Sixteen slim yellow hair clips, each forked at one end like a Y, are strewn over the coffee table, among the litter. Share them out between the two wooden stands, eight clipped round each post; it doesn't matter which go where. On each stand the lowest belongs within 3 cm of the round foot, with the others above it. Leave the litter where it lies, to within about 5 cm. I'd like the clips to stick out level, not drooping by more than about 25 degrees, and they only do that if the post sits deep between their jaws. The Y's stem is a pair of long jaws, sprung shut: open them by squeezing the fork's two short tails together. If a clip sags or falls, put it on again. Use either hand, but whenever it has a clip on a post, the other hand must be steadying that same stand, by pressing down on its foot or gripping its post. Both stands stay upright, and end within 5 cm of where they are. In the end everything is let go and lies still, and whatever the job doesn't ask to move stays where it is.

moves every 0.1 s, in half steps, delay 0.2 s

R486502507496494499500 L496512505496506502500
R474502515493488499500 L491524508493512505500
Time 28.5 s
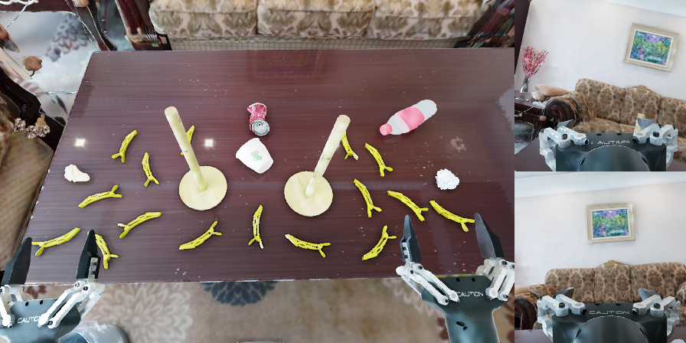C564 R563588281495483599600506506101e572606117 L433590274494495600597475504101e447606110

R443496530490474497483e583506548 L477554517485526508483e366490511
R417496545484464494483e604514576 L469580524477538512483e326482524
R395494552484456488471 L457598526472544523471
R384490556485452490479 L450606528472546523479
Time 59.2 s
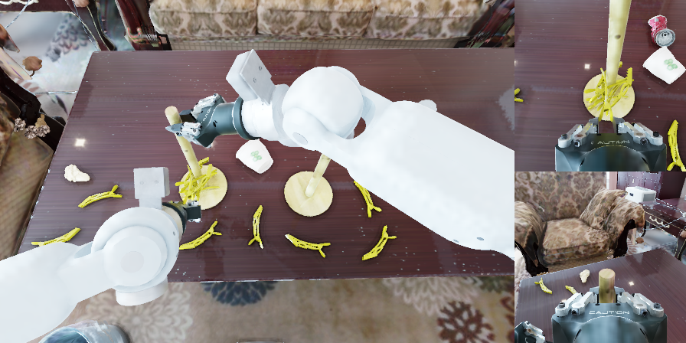C564 R457604327419550529534500594021e590566250 L460648304495586550600500510023e384571226

L496500529
L500500513500500500528
L499498504500500500528e500484506
L498486493500502500520e492478501
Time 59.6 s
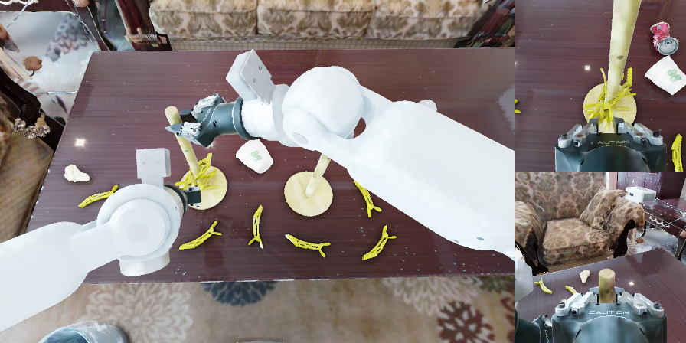C564 R457604327419550529534500594021e590566250 L459648311495586550599500510029e385570229

L493474486500502500506
L455472469503514500500
L422474459506524500500
L384496453507528501500
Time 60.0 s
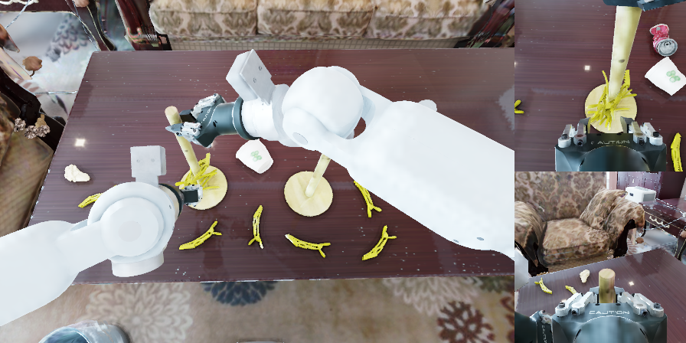C564 R457604327419550529534500594021e590566250 L458644309497586551600500507050e382566226

L382514454506534500500
L367532452503534500500
L366534459504532501500
L362542461503530500500
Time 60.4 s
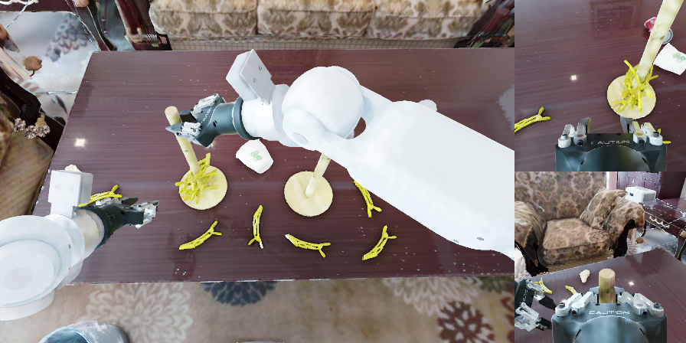C564 R457604327419550529534500594021e590566250 L436644302510583554599499483050e367557201

L364542462503532500500
L357542464504530501500
L357544464503530500500
L354546464503530500500
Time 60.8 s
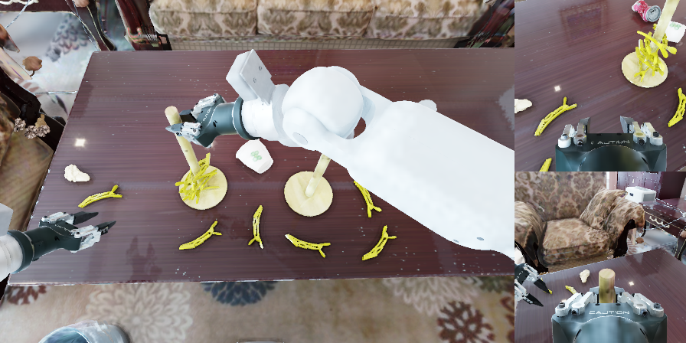C564 R457604327419550529534500594021e590566250 L407652293527580553589499455050e361550180

L350544466503530500500
L351546462503530500500
L353546466504528501500
L363546466502528501500
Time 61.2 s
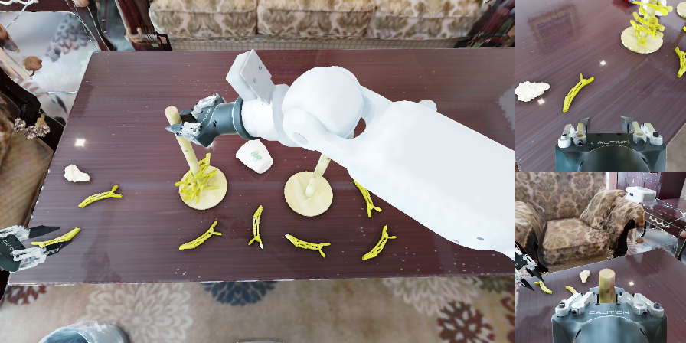C564 R457604327419550529534500594021e590566250 L385659286541578547577499436050e361550178

L370544467502526501500e516568564
L407536483502516501500e518564550
L437528496502504501500
L473510503
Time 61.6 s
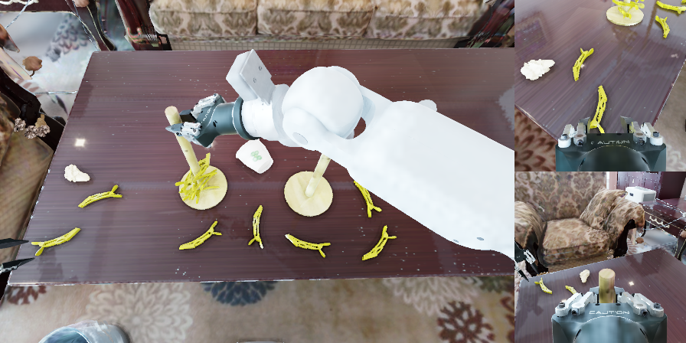C564 R457604327419550529534500594021e590566250 L362667279552576538560499420050e363558188

L490506499
L496500499
hold
hold
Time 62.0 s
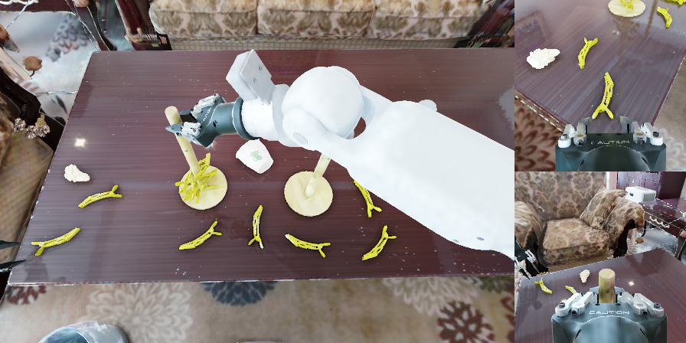C564 R457604327419550529534500594021e590566250 L356670279552576538559499420050e365563193

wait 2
L503512505
L508524512
L514528515
L514526512
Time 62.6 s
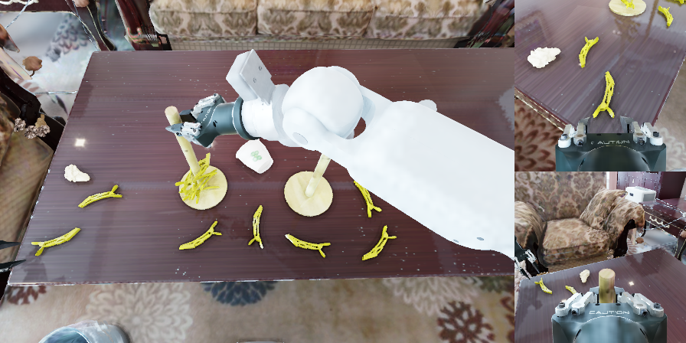C564 R457604327419550529534500594021e590566250 L357672280552576538559499419050e366565194

L509520508
L509516505
L503508503499498502463
L500504500499500502463
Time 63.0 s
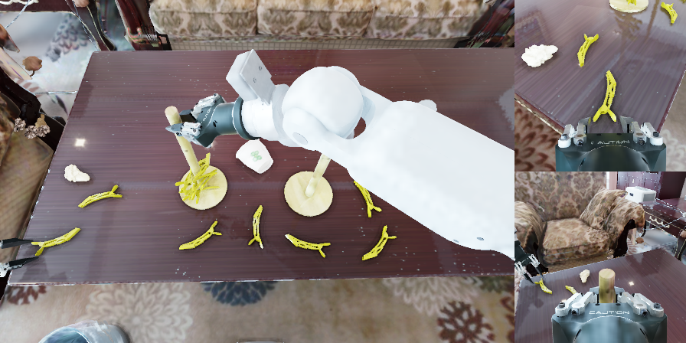C564 R457604327419550529534500594021e590566250 L359676282552576538559499420050e367567196

L507490501500500500473
L510476503500500500491
L541460517501502498491
L569450530503502497491
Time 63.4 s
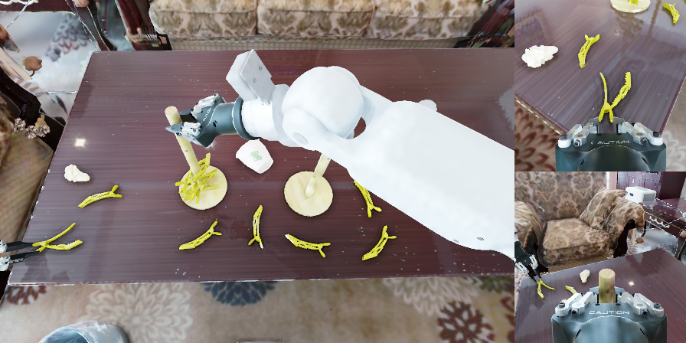C564 R457604327419550529534500594021e590566250 L360675283552576538560500420023e367566195

L601444539504502495490
L614440545504502495490
L621440546502502494490
L621442546502502494490
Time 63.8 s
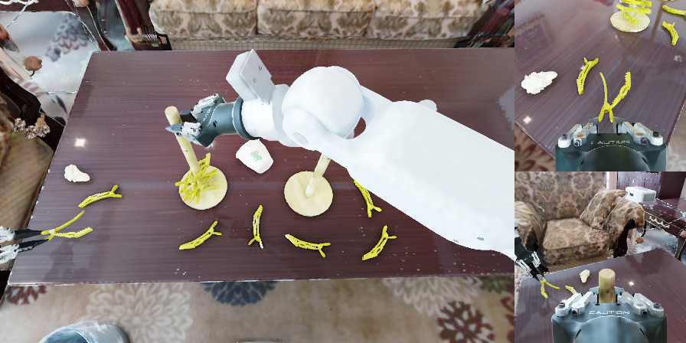C564 R457604327419550529534500594021e590566250 L373665289552575540561500421023e364559191

L619444542
L619444542503502497490e500506497
L622448542e503514505
L622450542
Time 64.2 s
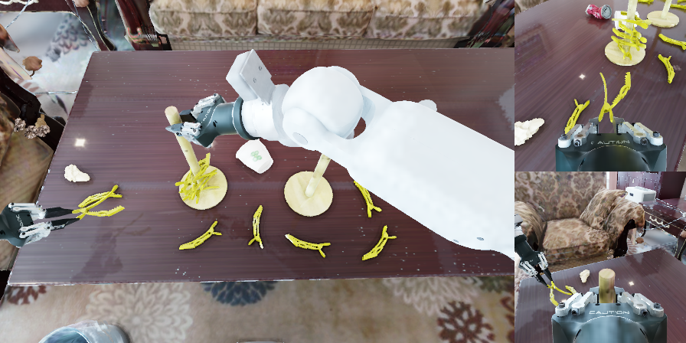C564 R457604327419550529534500594021e590566250 L399652300554573542562499421023e363557190

L626456540499504502490
L626460540499504504490
L619470534499506504490
L607482526496508505490
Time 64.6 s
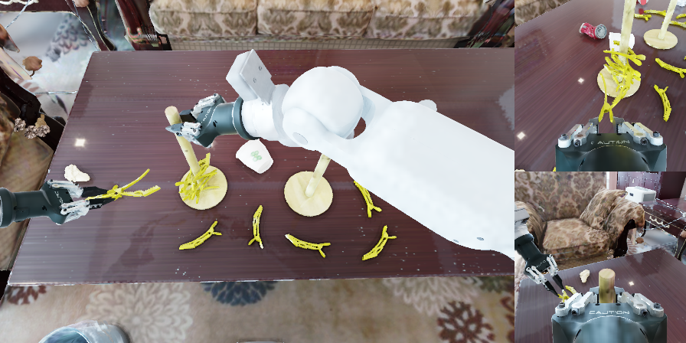C564 R457604327419550529534500594021e590566250 L419645308553574541561499421023e365559194

L572492520497506503490
L545494515
L512500508
L505498504
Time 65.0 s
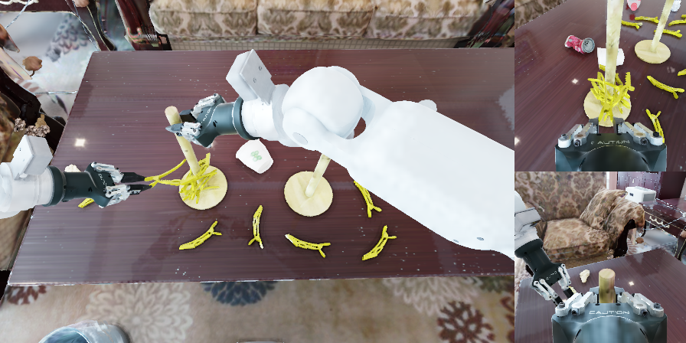C564 R457604327419550529534500594021e590566250 L438642313553576537558499419023e368562203

hold
hold
L516498512
L533500523
L540498527
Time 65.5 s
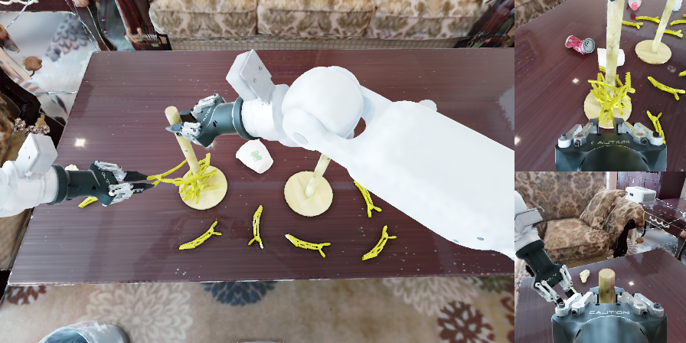C564 R457604327419550529534500594021e590566250 L440642314553576537558499419023e369563204

L536500526
L526500519
L519500514
L509500508499500502528e504486514
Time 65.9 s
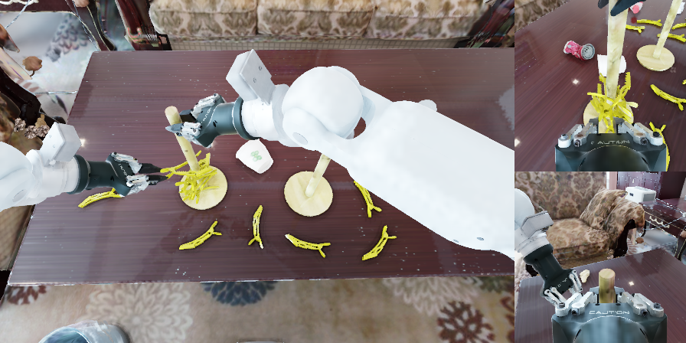C564 R457604327419550529534500594021e590566250 L447641319553576537558499419023e372565210

L505498504499500502528e501482511
L491492492502496501520
L483486480500494500506
L466476457500476500500
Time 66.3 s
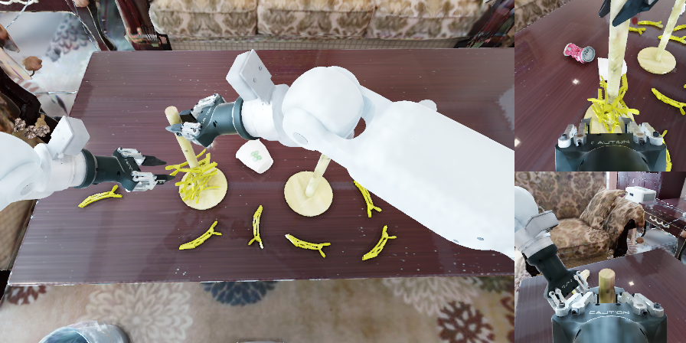C564 R457604327419550529534500594021e590566250 L449641320552576538559500419047e372563211

L452470445500458500500
L448480434496450502500
L452486440495444503500
L454496452493440505500e485478456
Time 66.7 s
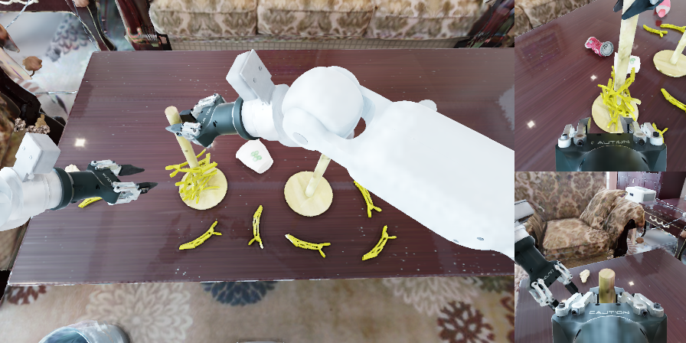C564 R457604327419550529534500594021e590566250 L438636313541577549577500436050e366560199

L456502462492440503500e494486482
L460510473490440502500
L458516482487438502500
L464516493487440500500
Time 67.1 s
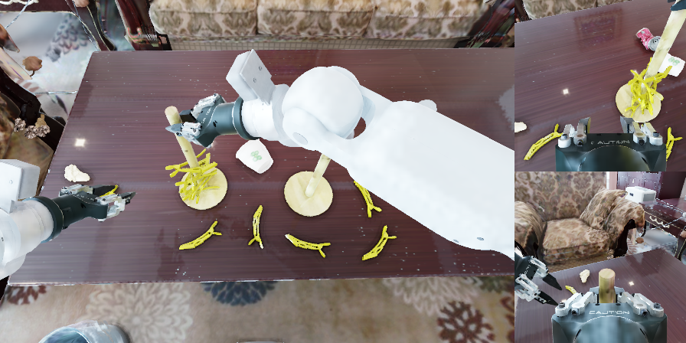C564 R457604327419550529534500594021e590566250 L426636305513581558598500478050e364558192

L464518498489438498500
L461524506489436498500
L462526510489436498500
L463528516490436497500
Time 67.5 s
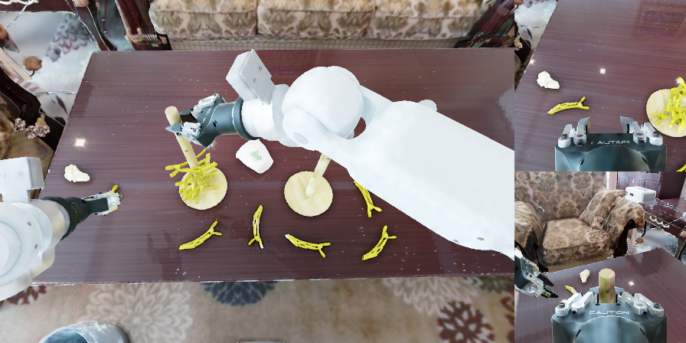C564 R457604327419550529534500594021e590566250 L417640303485586548595500531050e368563201

L466528521492436493500
L466532524492434493500
L468534525494432495500
L472536529495432493500
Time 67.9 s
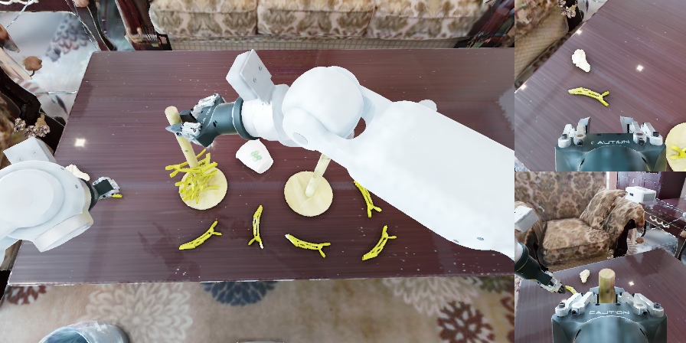C564 R457604327419550529534500594021e590566250 L410646307469590531570500571050e376569215

L475538529495434493500e544468575
L471538531497434497500
L473542532497432500500
L481546531499432502500e575498572
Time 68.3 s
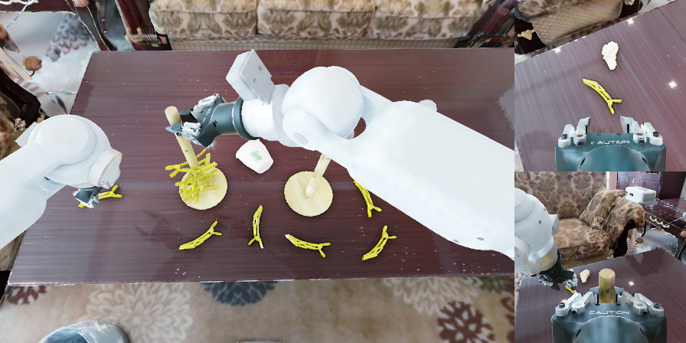C564 R457604327419550529534500594021e590566250 L407653312464592514534499594050e385569228

L480544536499432504500
L484546531498438506500
L485544529498442509500
L487536518499458507500
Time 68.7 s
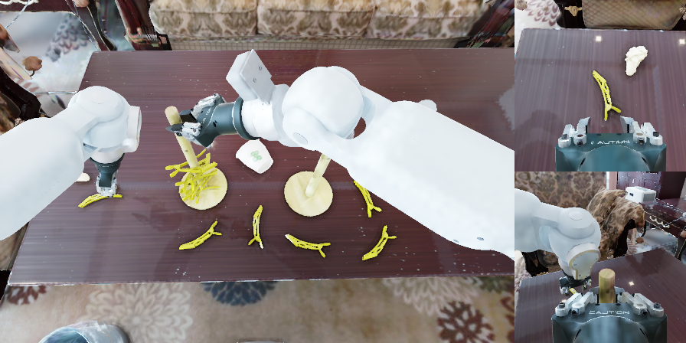C564 R457604327419550529534500594021e590566250 L406662319462592495487500599050e400569242

L486530504499474504500
L484516500497488503500
L493504499
hold
